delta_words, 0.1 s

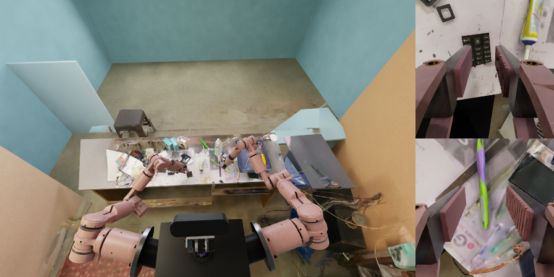R 121 1127 635, -18 97 15, 63 0 78, 41. L -169 1127 591, 44 88 20, 87 -47 15, 24. Camera 1187, -1 79 62, 100 1 0

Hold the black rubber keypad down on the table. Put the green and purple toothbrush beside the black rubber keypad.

R left 4 down 20 away 1 ccw 1 close 7 L down 17 away 10 tipaway 0 close 17
